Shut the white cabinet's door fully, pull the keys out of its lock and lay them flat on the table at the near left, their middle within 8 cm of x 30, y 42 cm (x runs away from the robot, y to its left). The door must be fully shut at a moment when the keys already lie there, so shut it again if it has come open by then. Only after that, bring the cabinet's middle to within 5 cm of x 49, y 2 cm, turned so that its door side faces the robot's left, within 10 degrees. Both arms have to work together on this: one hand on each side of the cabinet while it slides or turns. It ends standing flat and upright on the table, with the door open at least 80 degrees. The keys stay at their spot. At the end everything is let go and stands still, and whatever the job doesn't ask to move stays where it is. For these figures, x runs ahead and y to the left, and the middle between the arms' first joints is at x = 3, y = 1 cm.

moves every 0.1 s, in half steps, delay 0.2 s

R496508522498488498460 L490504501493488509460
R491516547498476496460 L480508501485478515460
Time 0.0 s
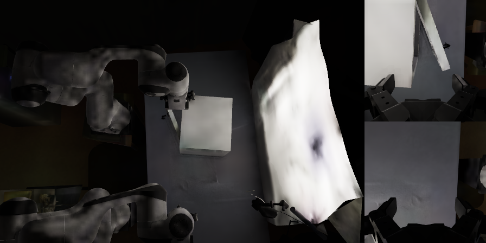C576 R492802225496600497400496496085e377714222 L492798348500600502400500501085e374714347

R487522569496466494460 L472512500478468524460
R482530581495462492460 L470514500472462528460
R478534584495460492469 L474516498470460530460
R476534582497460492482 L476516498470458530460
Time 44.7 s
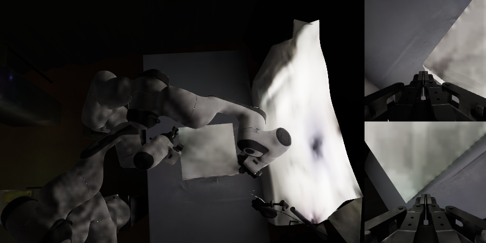C576 R489816315531584544447554434001e394708228 L562815271474592471433504574001e468734330

R532508494500508496499 L502524496502510504499
R532508494500508498499 L502524496502508504499
R527508490498506498499 L502522500500506502499
R521508488 L500516502
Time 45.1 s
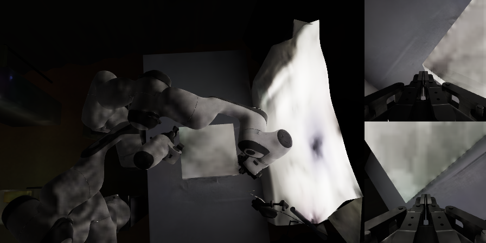C576 R490816316532584544446554435001e395708229 L562815270472592473435503576001e469735330

R513508487 L498510506
R507508485 L497502508
R500500500500500500499 L500500500
L500500500
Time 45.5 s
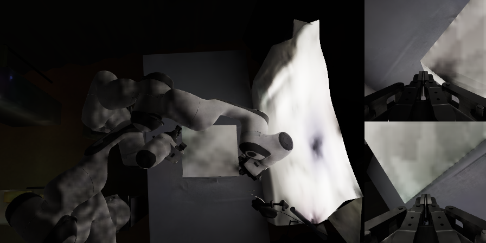C576 R493816316533584544445555437001e397708231 L563818270471592473437503577001e471738329

hold
hold
hold
hold
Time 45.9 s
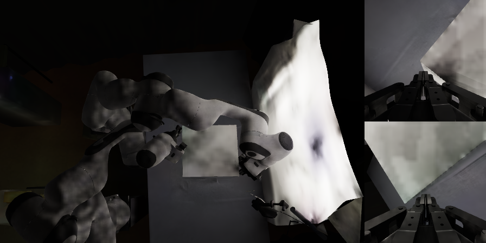C576 R493816317533584544445555437001e398708231 L563818270471592473437503577001e471738329

hold
R473496484 L519482511
R446492470498496500499 L535464520500496500499
R444490446496486496499 L532438534496486502499
R443488424494476494499 L527416542494476502499
R440484416493466492499 L519404541492468503499
R442480412493458492499 L493408545488462505499
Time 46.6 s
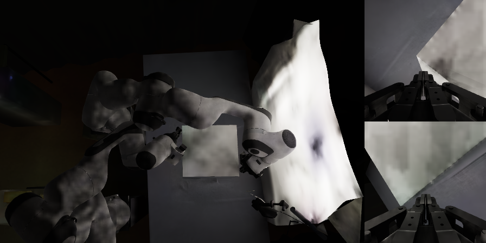C576 R493817313533584543445554436001e396708230 L564815273469591473436501577001e472739330

R442480414493454492499 L471414548486456507499
R443482428494456494499 L461430545486458507499
R443484430494456494499 L448450554486456507499
R445486432493454492499 L442464558486454505499
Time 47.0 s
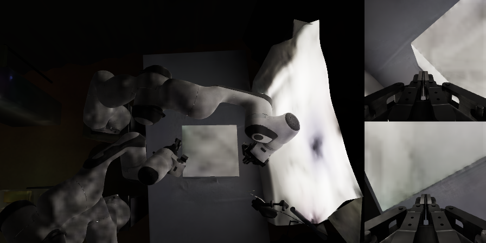C576 R493816300530585543457553427001e390709223 L565806282470590468426500568001e470735335

R445488434491454493499 L442474558486454503499
R447490430491454493499e412542448 L436478565488452503499
R447490428492452495499 L437478569488450505499
R449490427492454495499 L440476566488452503499
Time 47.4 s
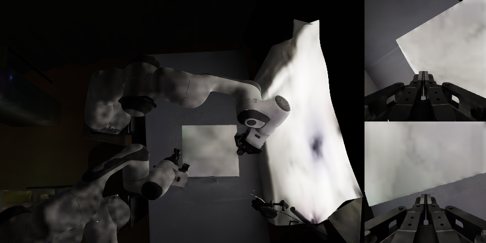C576 R493815289525586545472551419001e384712218 L558804291471587459417498556001e461725341

R451490425492454495499 L441474570488450503499
R451492425491454493499 L441474570486448503499
R449494433493456492499 L444474566486450503499
R449496433494454494499 L445474570488448503499
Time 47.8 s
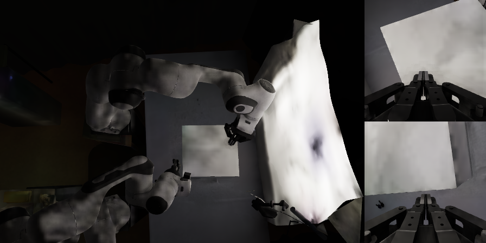C576 R493815277520587544488547413001e379714216 L549804302474584452409496541001e451718345

R449496435492452495499 L447474570488448501499
R450496439492454495499e443534490 L450474566488450501499
R458496449494454494499e459524493 L449474568488448501499
R465496456494452494499 L449474570488446501499
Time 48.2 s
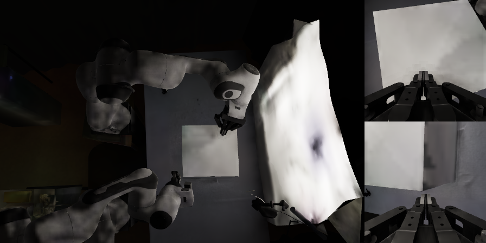C576 R493815264516589543505543410001e376715215 L541804313479581445403492525001e440713348

R472494466494454494499 L453476567488448501499
R489496483492452497499 L451476568486448501499
R504500496492452499499 L449478570486446501499
R510506505492452501499 L452480563488448501499
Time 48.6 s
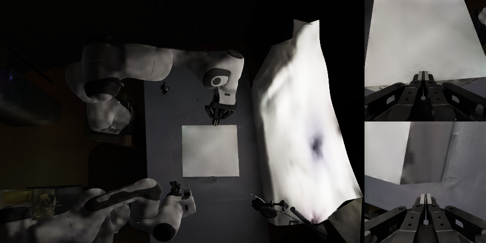C576 R493815254513590542523538410001e376715217 L533803324486579440401488508001e431709350

R525514516490452503499 L448494554488448501499
R538520523490450503499 L443508542488448501499
R540520531490452503499 L444516532488450501499
R545522537490452503499 L445532514488454499499
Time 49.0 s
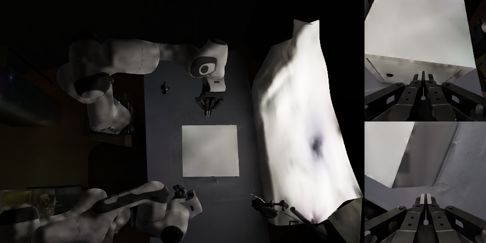C576 R500815251510592539541532415001e385711217 L523805335495576435402484489001e421707351

R547520539490452503499 L448542500490458499499
R549518541490452501499 L451552489492460497499
R529510536494462500499 L453556485492462497499
R506504534496472502499 L459552485492466497499
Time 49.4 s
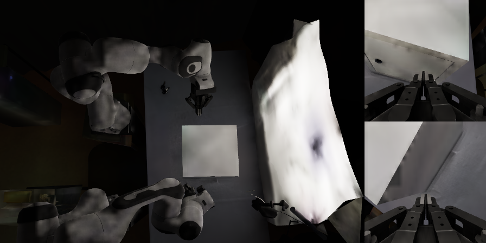C576 R509818252505593536554528421001e399707219 L515813337500574433405480477001e415706350

R486498529498480504499 L465544484494470494499
R474492528498484502499 L475534486495474492499
R468486526500484502499 L487516491497478490499
R468486526500484502499 L495508486497480490499
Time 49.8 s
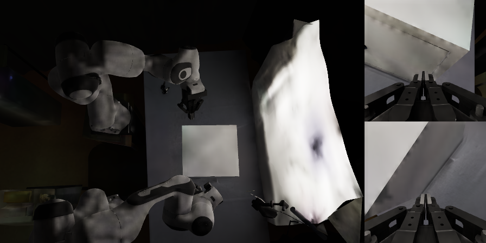C576 R515821253503594534560526424001e409706221 L507823334505572431408476468001e412706350

R468486526500488502499 L503502484497482490499
R473484518500492502499 L505500482499482490499
R479486510 L507500483499482490499
R486490501 L507498485499484490499
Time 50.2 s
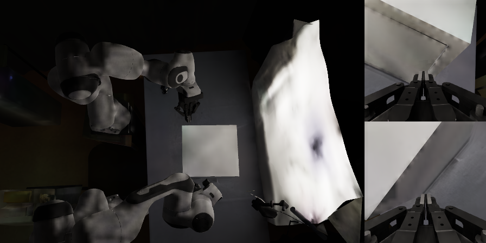C576 R513821256500594534564526428001e409706220 L504828332507571430410475466001e412706350

R490496497 L505498488499484490499
R494504496 L507498489499484490499
R496508496 L507498489499484490499
R498506498 L508496493499484490499
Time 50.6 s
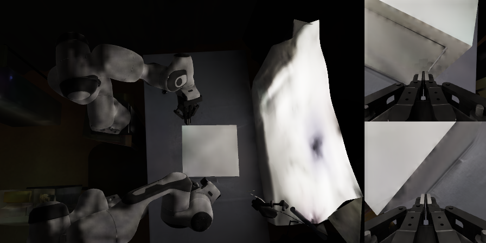C576 R511818257500594534566526429001e406706219 L504830329507571430410475465001e412706349

R502504500 L510492497499484490499
R504502500 L510490501499486490499
R506500500 L512488503499486490499
R506500500 L512488503499486490499
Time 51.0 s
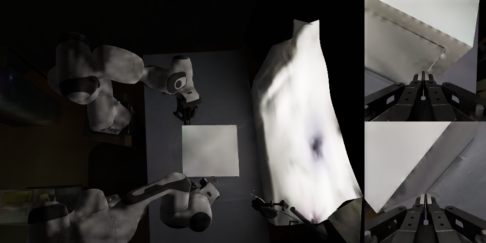C576 R510819256499594534565527429001e406706219 L503831328508571430410475464001e412706349

R506500500 L512488503499486490499
R506500502 L508488503499488492499
R504500502 L502488502500492494499
L500490502498494496499
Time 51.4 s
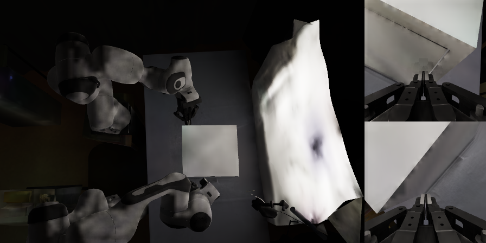C576 R511819256499594534564527428001e406706219 L504831328512571431411477461001e411706349

L500494502
hold
hold
L502504500
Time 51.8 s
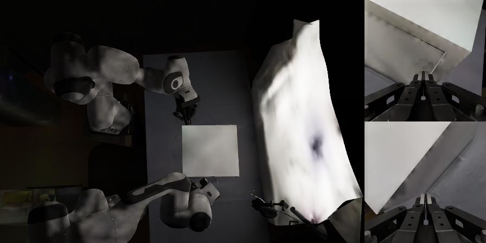C576 R511819256500594534565526428001e406706219 L504829328516571431412479458001e408706349

L502504500
L502504500
L502504500
L502504500
L502504500
L504504500
L502504500
R503502508 L501508492
R501504520 L501512484
R502504530 L499512480
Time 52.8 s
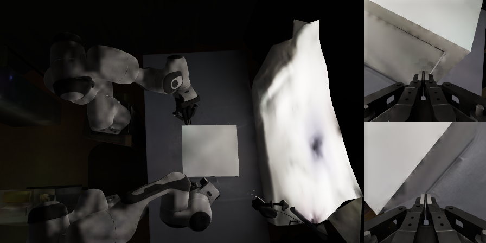C576 R511819257500594534565526428001e406706219 L504829328516570431412479458001e408706349

R503504538 L498512478
R502506530 L499508480
R504506524 L498506478
R503506516 L496502478
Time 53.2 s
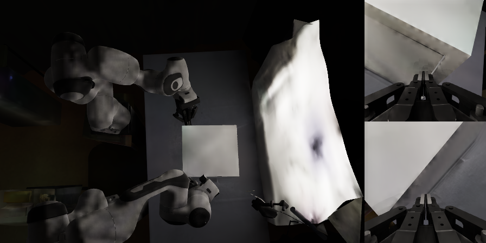C576 R511819259500594533565525428001e406706220 L504829326516570430412479458001e408706349

R505506514 L494498476
R505506514 L492492478
R505506514 L490488479
R505504512 L489482481
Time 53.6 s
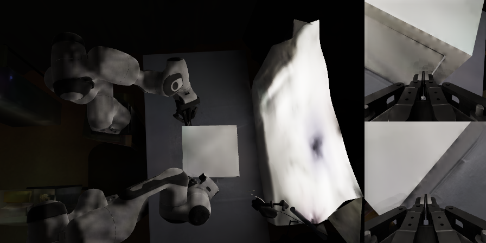C576 R510819260500595532565525428001e406706220 L505829326517570430412479458001e408706349

R505502510 L487478481
R504500506 L485472481
R502498504 L483468481
R500498504 L483462481
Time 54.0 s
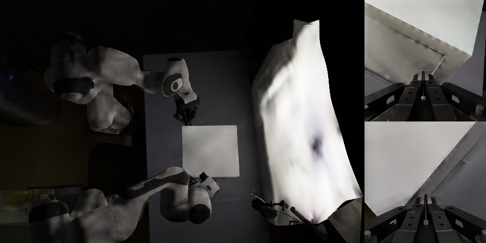C576 R511820261500594533565525428001e407706220 L505829326517570430412479458001e408706349

R498498504 L481458481
R498498504 L481456481
R498498504 L479454481
R498498504 L479454481
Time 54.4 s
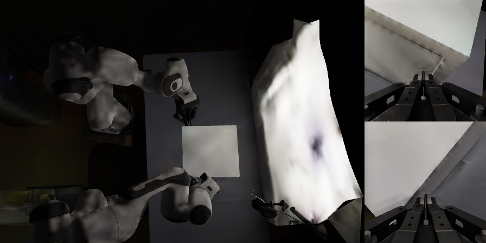C576 R511820261500594534564526428001e408706220 L505828325517570431412480458001e407706349

R498498504 L479454481502502506499
R498498504 L479460483502504506499
R498498504 L479464483500504506499
R498498504 L479468483500504506499
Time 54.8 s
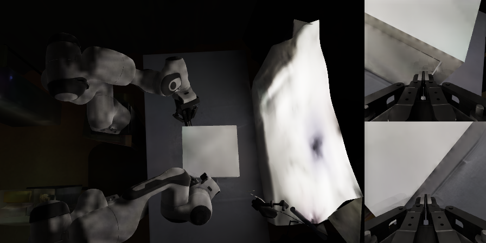C576 R511820261500594534564526428001e408706220 L505826325518570431412480457001e404706349

R498498504 L479470483500504506499
R498498504 L479472483500504506499
R498498504 L479472483500504506499
R498498504 L481472483498502506499
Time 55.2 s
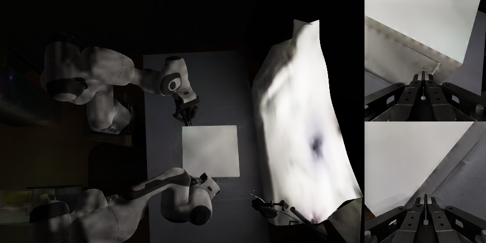C576 R511820261500594534564526428001e408706220 L504825325518571431412481458001e403706349

R498498504 L483476483
R498498504 L483478483
R498498504 L483478483
R496498504 L485478483
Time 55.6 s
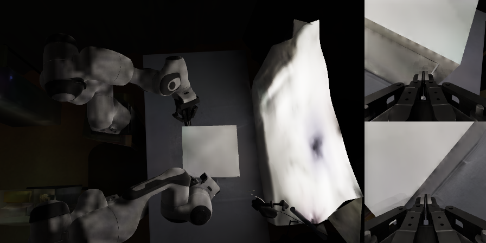C576 R511820261500594534564526428001e408706220 L504824325517571431412481458001e402706348

R496498504 L485480483
R496498504 L485482483
R496498504 L485482483
R496498506 L487484483
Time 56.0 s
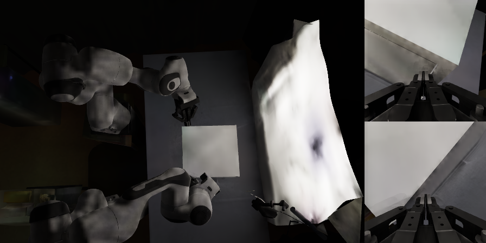C576 R511820261500594534564526428001e408706220 L504824325517571432412480458001e401706348

R496498506 L489486485
R496498506 L489486485
R496498506 L491488485
R496498506 L493488486
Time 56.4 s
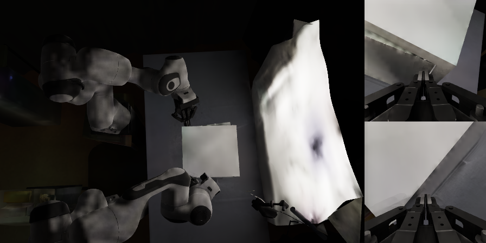C576 R511820261500594534564526428001e408706220 L503823325516571432412479458001e400707348

R496498506 L493490486
R496498506 L495490488
R496498506 L497492490
R496498506 L499492490
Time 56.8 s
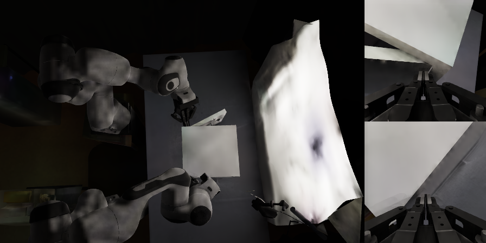C576 R512820261500594534564526428001e408706220 L502822324515571431412478458001e399707348

R496498506 L501494490
R496498506 L501494492
R496498506 L501494492
R496498506 L501494492
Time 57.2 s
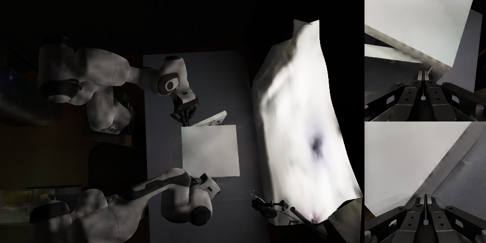C576 R512820261500594534564526428001e408706220 L502822324515571431412478458001e398707348

R496498506 L501494492
R496498506 L501494492
R496498506 L501494492
R496498506 L501494492
R496498506 L501494492
R496498506 L501496492
R497492480 L503488514
R497488452 L505480536
R497458432488498501540 L515442545510506499499
R498428414474498500540 L530410556522508498499
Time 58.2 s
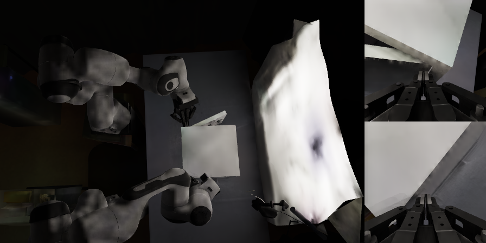C576 R512820260500594534565526428001e407706220 L501821324514570430411477459001e397707347

R497406406462498499540 L560418554534510496499
R496394408456502497540 L585438546540510493499
R490410420460504497540 L587474540538508493499
R487442435470506498540 L601504535538510495499
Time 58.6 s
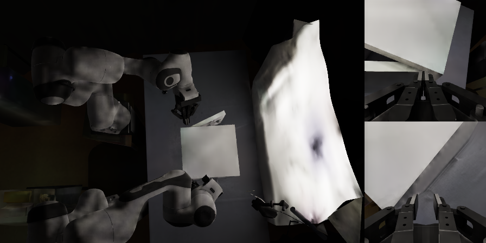C576 R513809254498597523568518429036e404707220 L504806326509577437408482465001e393708346

R488474441480508499538 L613524536538512497499
R490496441484510501527 L617536540536510499499
R492504440486510503515 L633540537536510499499
R492504440486510503500 L643542536536512499499
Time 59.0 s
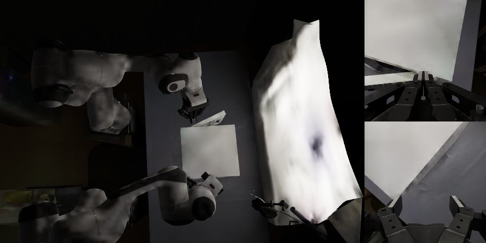C576 R513802254500599516570512429075e399707220 L510802325506586450406489469001e394708344

R492504442486508503500 L637540535532512498499
R493502452490506501500 L641538532532512498499
R494500470494504500500 L641538532532512496499
R493498486 L636536531532512496499
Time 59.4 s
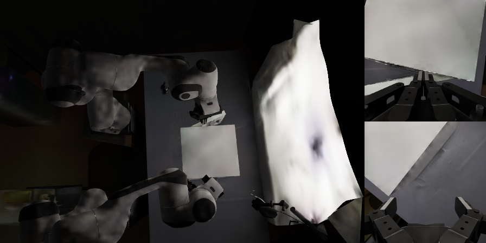C576 R512802249499599513567510427085e399707220 L522802325502594465404493474001e406706344

R492498497 L614536528522508496499
R494498502 L604542527514506497499
R494500502 L594546532510504497499
L591548536508504497499
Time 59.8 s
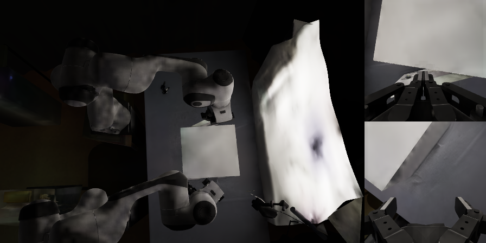C576 R512802246499599511566509426085e399707220 L533801325501598479402497480001e417707344

L587546534508502497499
L580546532508502497499
L576546531506502498499
L572546529506502498499
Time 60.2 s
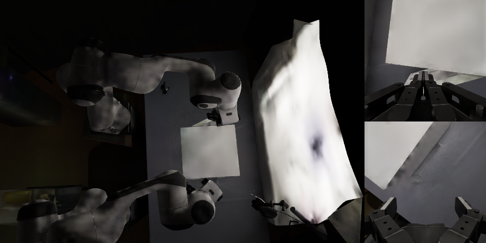C576 R511802246499599510566508426085e397708220 L539802325501598482402498481001e423707345

R504500502 L570546531506502498499
R504500502 L570546531506502498499
R504500502 L566546531
R504500502 L560546532
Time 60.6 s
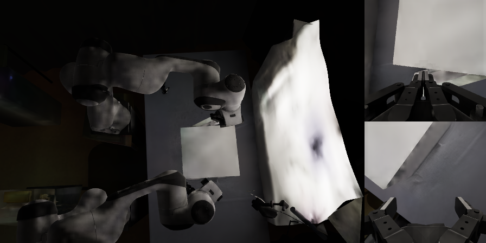C576 R511802246499599510566508426085e397708220 L542802325501599485402499483001e426708345

R504500502 L554546532
R504500502 L550546533
R504500502 L550544533
R504500502 L544544531
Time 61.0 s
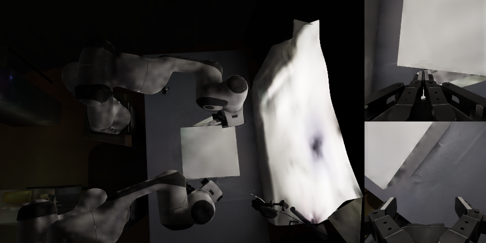C576 R511802246499599510566508426085e397708220 L544803325501599485401499483001e428709345

L532544524
L517540515
L506530506
L498514500
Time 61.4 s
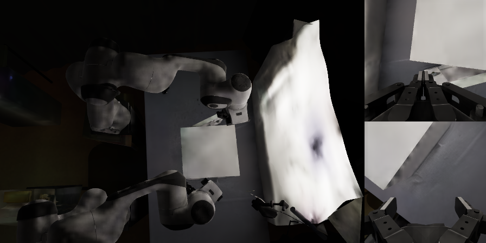C576 R511802246499599511566508426085e397708220 L550805329503599487402501482001e433710346

L494500498
L494490498
L492490499
L492492499
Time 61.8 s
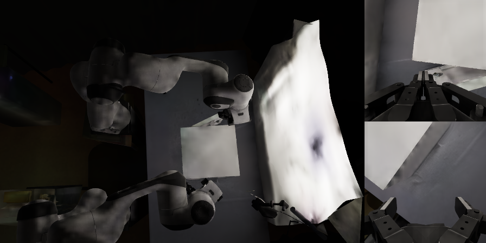C576 R511802246499599511566508426085e397708220 L551809329502599486402499482001e436711347

L490494499
L490494499
L490496499
L488498499
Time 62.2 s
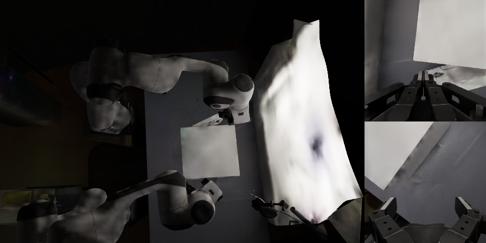C576 R511802246499599511566508426085e397708220 L552809329502599486401500483001e436711347

L488500499
L490502499
L494502498
hold
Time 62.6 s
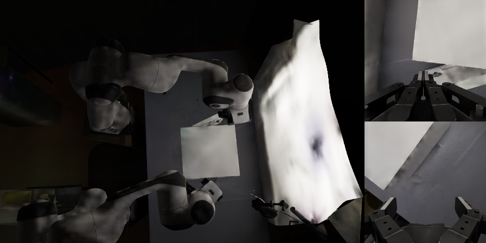C576 R511802246499599511566508426085e397708220 L551808329502599486401500483001e435710346

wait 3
L497506508
L493514515500496500499
L493530515
L497544512
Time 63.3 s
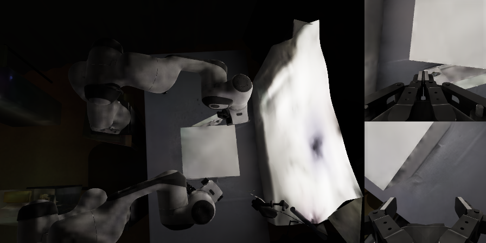C576 R512802246499599511566508426085e398707220 L550809329501599487401499483001e434710346

L501554508
L504560504
L503546520
L501532536
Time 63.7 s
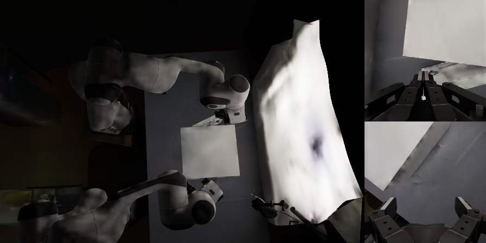C576 R512802246499599511566508426085e398707220 L548813331501599487402499482001e434710347

L496520552
L492512565
L479506576
L467502578
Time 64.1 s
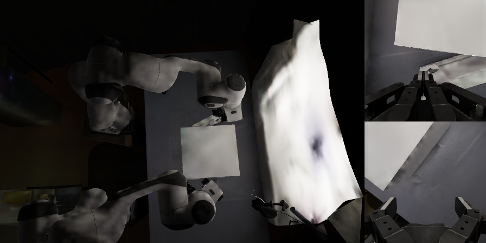C576 R512802246499599511566508426085e398707220 L546818335501599487402498482001e434710347

L453498577
L443496576
L454496553496498496499
L447496548496498494499
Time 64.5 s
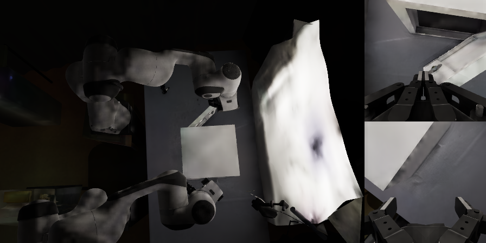C576 R512802246499599511566508426085e398707220 L541819348500599488402498482001e431709349

L443496544494498494499
L452496533494498494499
L444496536494498494499
L436496537496498494499
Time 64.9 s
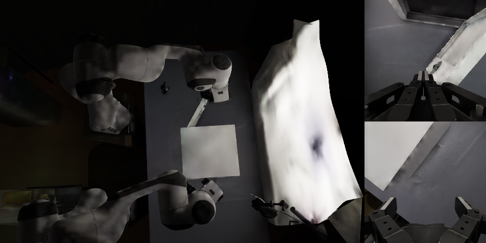C576 R512802246499599511566508426085e398707220 L532819356500599489402498482001e424708349

L452496525496498494499
L445496522496498494499
L443496520496498494499
L439496518496498494499
